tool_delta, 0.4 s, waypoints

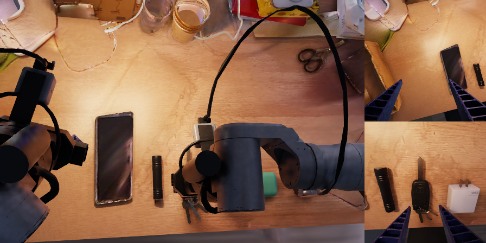R 189 828 37, -1 100 1, 100 1 5, 53. L -96 679 118, 9 90 42, 98 0 -21, 87. Camera 871, 19 96 20, 98 -19 0

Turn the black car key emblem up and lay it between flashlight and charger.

R526574447503514492514 L500500500500500500501
